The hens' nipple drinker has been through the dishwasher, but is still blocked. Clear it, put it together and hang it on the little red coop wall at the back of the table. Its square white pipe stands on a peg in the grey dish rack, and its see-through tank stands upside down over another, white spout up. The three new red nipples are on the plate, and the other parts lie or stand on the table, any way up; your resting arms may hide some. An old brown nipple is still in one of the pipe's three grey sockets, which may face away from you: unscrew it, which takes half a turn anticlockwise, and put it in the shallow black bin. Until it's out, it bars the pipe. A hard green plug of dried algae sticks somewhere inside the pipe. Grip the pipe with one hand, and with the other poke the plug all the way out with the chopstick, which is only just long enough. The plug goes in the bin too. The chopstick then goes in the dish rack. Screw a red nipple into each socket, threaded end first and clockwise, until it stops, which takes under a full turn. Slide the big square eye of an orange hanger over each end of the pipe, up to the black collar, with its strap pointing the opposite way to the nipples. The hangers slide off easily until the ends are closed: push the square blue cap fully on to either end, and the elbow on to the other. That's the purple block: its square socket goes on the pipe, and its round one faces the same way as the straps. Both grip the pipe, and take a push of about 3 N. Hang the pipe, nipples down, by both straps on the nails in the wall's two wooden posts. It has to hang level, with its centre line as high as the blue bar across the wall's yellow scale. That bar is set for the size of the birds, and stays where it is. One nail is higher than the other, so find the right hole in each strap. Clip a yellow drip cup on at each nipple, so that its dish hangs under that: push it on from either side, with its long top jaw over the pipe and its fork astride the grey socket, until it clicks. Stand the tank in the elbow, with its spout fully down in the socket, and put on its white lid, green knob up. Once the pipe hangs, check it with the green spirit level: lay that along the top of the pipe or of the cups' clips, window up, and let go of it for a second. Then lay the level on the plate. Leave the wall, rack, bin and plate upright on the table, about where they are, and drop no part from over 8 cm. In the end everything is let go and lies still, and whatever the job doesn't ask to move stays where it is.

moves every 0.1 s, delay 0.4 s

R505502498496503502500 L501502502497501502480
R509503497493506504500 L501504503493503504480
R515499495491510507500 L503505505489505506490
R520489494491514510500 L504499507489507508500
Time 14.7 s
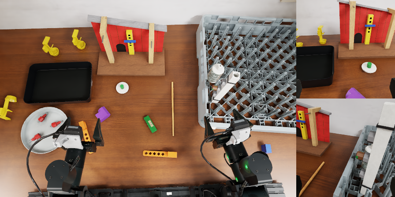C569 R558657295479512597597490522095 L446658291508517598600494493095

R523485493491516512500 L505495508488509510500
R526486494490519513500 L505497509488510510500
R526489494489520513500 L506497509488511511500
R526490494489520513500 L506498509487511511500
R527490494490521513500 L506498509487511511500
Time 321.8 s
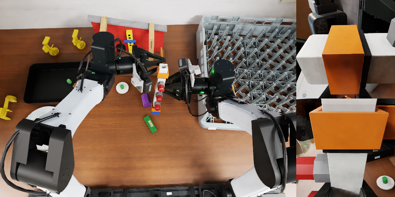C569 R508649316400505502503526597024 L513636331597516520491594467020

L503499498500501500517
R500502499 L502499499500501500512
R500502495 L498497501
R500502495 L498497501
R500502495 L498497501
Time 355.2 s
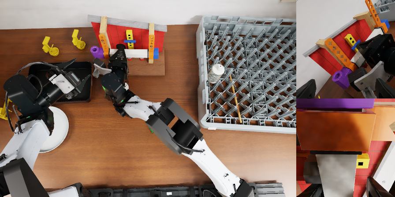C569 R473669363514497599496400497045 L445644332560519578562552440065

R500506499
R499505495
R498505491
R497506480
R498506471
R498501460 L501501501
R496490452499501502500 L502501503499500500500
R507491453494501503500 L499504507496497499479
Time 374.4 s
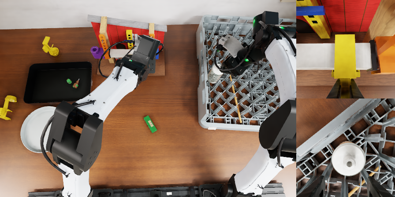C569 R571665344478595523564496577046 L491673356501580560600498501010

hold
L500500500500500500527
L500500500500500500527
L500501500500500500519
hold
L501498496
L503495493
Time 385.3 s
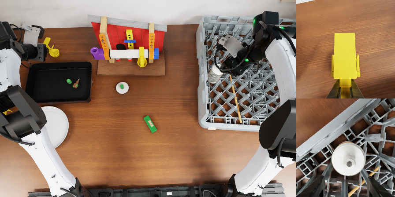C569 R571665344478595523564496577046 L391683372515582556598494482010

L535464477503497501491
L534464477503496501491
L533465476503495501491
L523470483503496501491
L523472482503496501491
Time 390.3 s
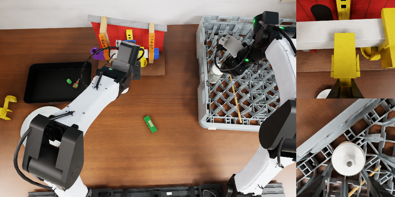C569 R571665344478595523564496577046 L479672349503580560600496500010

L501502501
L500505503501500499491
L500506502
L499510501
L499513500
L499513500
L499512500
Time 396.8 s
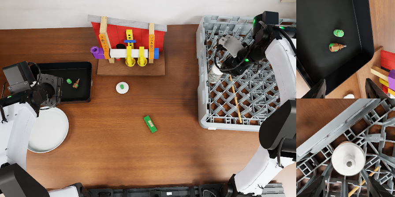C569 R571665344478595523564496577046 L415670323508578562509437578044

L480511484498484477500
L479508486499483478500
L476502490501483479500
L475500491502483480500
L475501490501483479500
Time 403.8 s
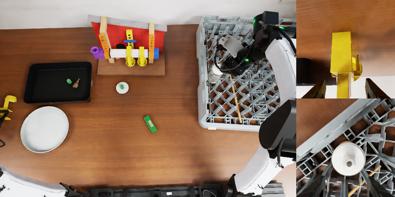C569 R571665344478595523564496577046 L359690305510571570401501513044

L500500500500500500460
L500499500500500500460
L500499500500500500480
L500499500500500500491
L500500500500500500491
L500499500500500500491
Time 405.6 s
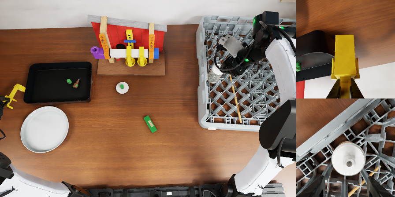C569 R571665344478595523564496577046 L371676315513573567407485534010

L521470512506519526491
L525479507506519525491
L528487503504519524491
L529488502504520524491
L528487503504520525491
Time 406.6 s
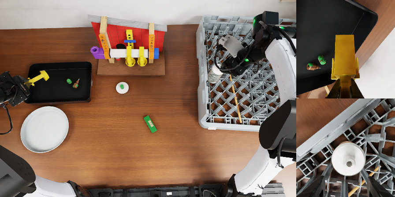C569 R571665344478595523564496577046 L394668326510573567453444568010

L525488503505519524491
L525488503505519524491
L526488504505519524491
L526488504505519525491
L526488504505518525491
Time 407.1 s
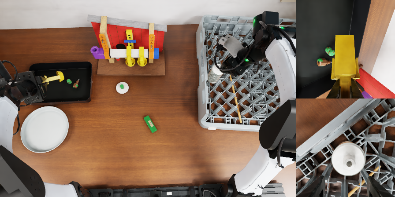C569 R571665344478595523564496577046 L407669327509574567486435574010

L525488504505518525491
L524488503505518524491
L523488504506518524491
L524488504506518524491
L525488504506518524491
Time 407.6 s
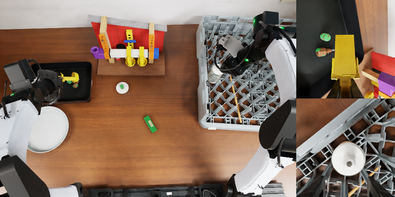C569 R571665344478595523564496577046 L421669330509574567522433571010

L525488504506518524491
L524487505506518525491
L523488505506518524491
L523488505507517524491
L523489505507517524491
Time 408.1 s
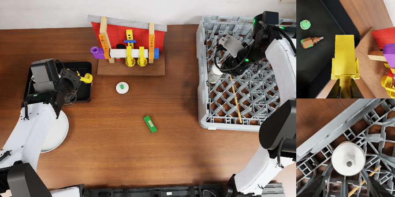C569 R571665344478595523564496577046 L434670332508574567554441559010

L524489505506517524491
L524489506506517524491
L524490507506518524491
L524493507505518524491
L524496507504517524491
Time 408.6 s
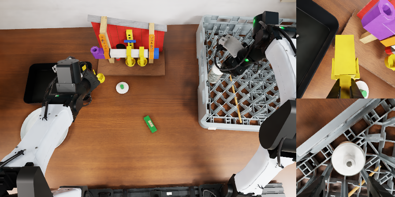C569 R571665344478595523564496577046 L447670334507573568580456540010

L524497509504517523491
L523493513506516522491
L518491521506514519491
L513488526506511515491
L507485525507507511491
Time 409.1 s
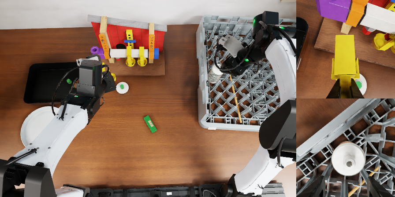C569 R571665344478595523564496577046 L460671335506573568596477516010

L502486524507503507491
L500487523506501505491
L499488523505501504491
L498487522505500503491
L497485521506500502491
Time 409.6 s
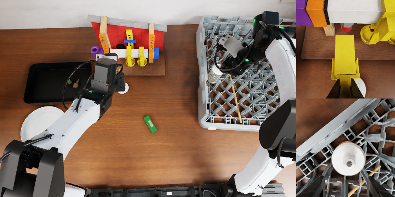C569 R571665344478595523564496577046 L466673340505573568600492501010

L498486520506500502491
L498487519505500502491
L498488519505500501491
L497487518505500501491
L497486515505500501491
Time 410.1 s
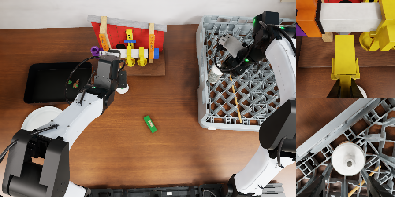C569 R571665344478595523564496577046 L467674344504573569600494500010

L497484514505499501491
L496484513505499501491
L496484513505499501491
L496485512505499501491
L496487510504499501491
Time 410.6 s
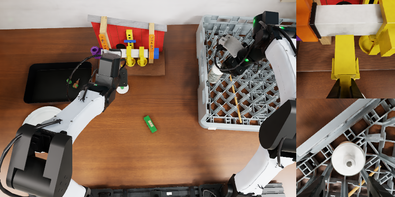C569 R571665344478595523564496577046 L467675346504573568600495500010

L495492506
L496496503
L498499501
hold
hold
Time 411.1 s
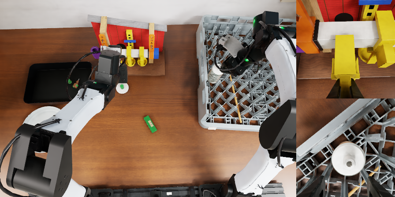C569 R571665344478595523564496577046 L467672349504570571600495500010

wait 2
L500503501
L500506502501500499491
L500508503
L500510501
L499512499
L499512498
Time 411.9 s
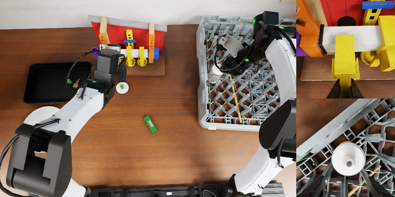C569 R571665344478595523564496577046 L466671350503569572600496500010

L500509499499501499491
L500508500
L500508502
L501509504
L501508506
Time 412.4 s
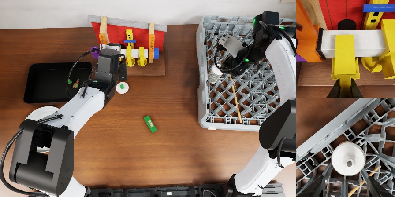C569 R571665344478595523564496577046 L466673352503568573600495501010

L502508506
L502508504
L501507503497501500491
L501506504496501500491
L501505503496501499491
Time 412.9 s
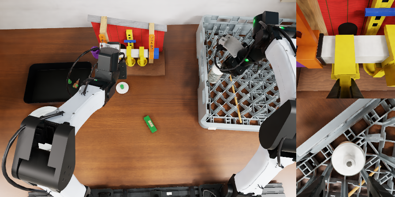C569 R571665344478595523564496577046 L466673354503567574600495501010

L501504503496501499491
L501503504496501499491
L501503504497501499491
L501503506
L500500500500500500491
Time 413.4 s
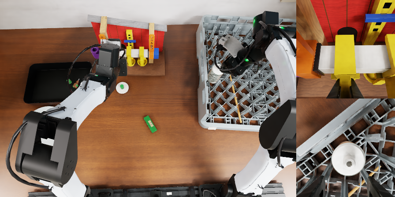C569 R571665344478595523564496577046 L466673357503569572600495501010

hold
hold
hold
L500500500500500500527
L500500500500500500527
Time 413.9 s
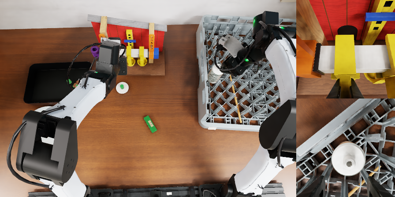C569 R571665344478595523564496577046 L466673357502571571600496501010

L500500500500500500519
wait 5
L502498495
L503495492
L503487483
L504479474
L511472467
L520470466
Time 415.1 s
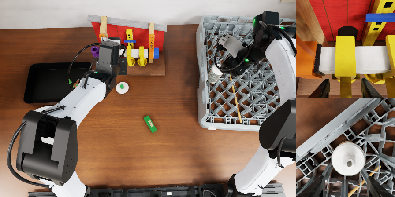C569 R571665344478595523564496577046 L466673357502571571600496501035

L534483471501501498471
L540497476499501498471
L536506481498500498488
L534509487
L531512492
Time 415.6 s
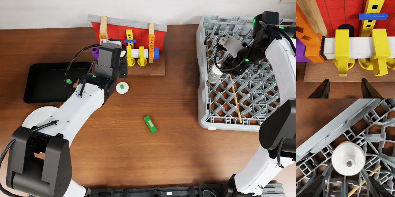C569 R571665344478595523564496577046 L470664349502570572600497500019

L530514495
L525510498
L520506502
L516505504
L514506504
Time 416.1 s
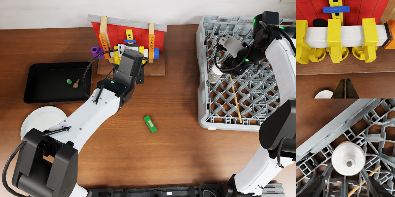C569 R571665344478595523564496577046 L484667345504571571600496498003

L513506503
L511503502
L508502503
L506503504
L505503506
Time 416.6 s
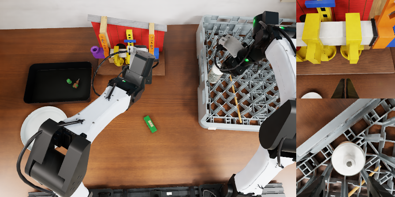C569 R571665344478595523564496577046 L489670347503571570600496500003

L504504506
L505502504
L505501502
L505500501
L505500501
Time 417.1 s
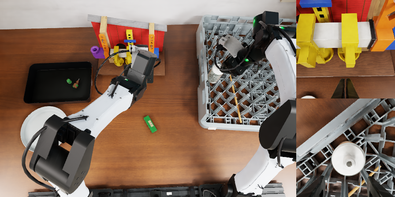C569 R571665344478595523564496577046 L490671348503571570600496500003

L505500501
L505500501
L504500500
L504501500
L504500499
L503501499
L501500499
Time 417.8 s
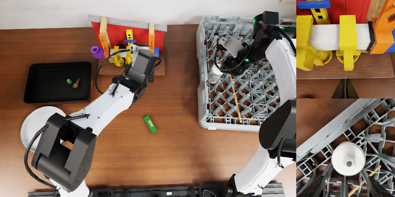C569 R571665344478595523564496577046 L490671349503571571600496500003

hold
L500502501
L501503502
L501504504501500500500
L501505506
L501504507501500500500
L501503507
L501501508
L500499508
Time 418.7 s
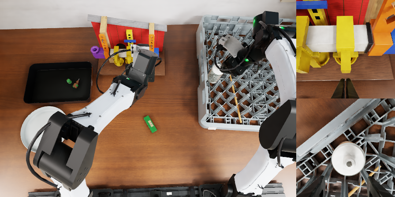C569 R571665344478595523564496577046 L491672350504570571600495500003

L499499508
L498498509
L500500500500500500500
L500500500
hold
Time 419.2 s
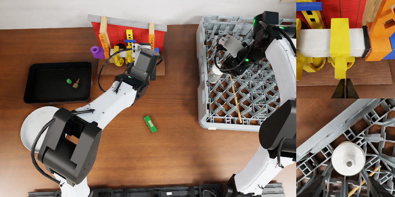C569 R571665344478595523564496577046 L493674352504571571600495499003

hold
R500500502499501500527 L500497491
R500500503499501499527 L502495482500501500500
R500500504499501499514 L498490473499501498500
R501501505 L496483466498501496500
R502502504 L492472469496501491500
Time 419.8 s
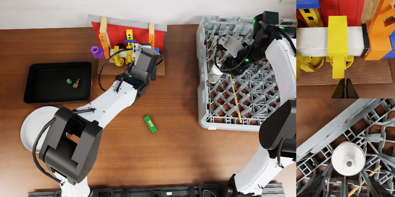C569 R571665344478595523564496577059 L493674352505571570600495499003

R502504504 L489470474494502487500
R502505503 L488472478491503482500
R502506503 L485474482488504480500
R501505502 L486474483487505478500
R501502501 L492468485489506476500
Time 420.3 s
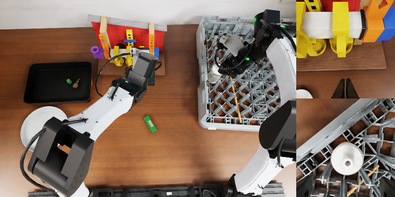C569 R571664344478595524564496576072 L493669344510573567599488497003

L496459487491507474500
L497455487491507473500
L497456487491507473500
L497458486491507474500
L497459484491508474500
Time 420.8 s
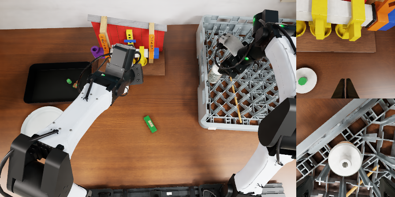C569 R572665345479595523565496576072 L485664338530580552594465500003

L497457484491508474500
L497457484491508474500
L497458484491508473500
L497463485491508474500
L497468485490508474500
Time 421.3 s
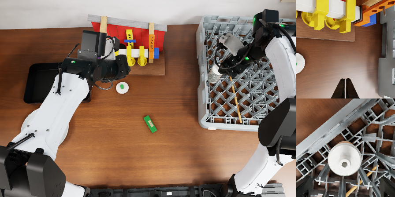C569 R572665345479595523565496576072 L480654334555575537579439505003

L496470486489509474500
L496470487491508475500
L498474492496507480500
L499476492497506483500
L499478492497505485500
